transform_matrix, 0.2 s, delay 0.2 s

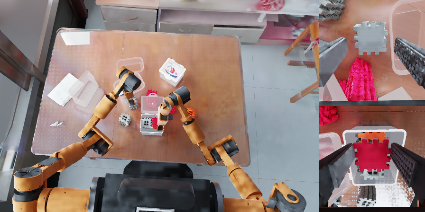R 375 11 115, 0 12 -99, -100 0 0, 51. L 499 170 111, 0 -1 -100, 94 35 0, 65. Camera 68 -2 1376, 30 1 -95, 6 -100 1
right matrix: 0.003 -1.000 -0.002 0.375 -0.993 -0.004 0.117 0.011 -0.117 0.001 -0.993 0.115; gripper: 0.051
left matrix: -0.353 0.936 0.004 0.499 0.936 0.353 -0.008 0.170 -0.009 0.001 -1.000 0.111; gripper: 0.065

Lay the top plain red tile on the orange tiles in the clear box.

right matrix: 0.014 -1.000 -0.004 0.374 -0.993 -0.014 0.116 0.010 -0.116 0.003 -0.993 0.107; gripper: 0.047
left matrix: -0.354 0.935 0.003 0.500 0.935 0.354 -0.005 0.171 -0.005 0.001 -1.000 0.108; gripper: 0.067
